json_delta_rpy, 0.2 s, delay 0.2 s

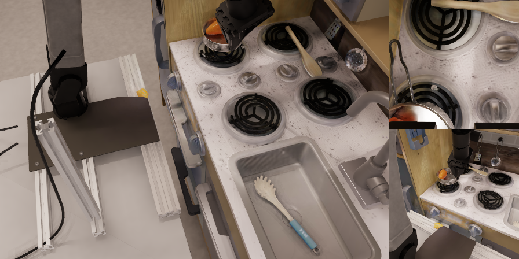R 358 33 141, 33 15 -93, 15 -98 -11, 5. Camera 101 -533 675, 17 56 -81, 96 -29 0

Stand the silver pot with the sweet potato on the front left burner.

{"arm": {"position": {"x": -0.3, "y": 1.3, "z": -8.6}, "rotation": {"roll": -0.1, "pitch": 0.3, "yaw": 0.1}, "grip": 0.00}}
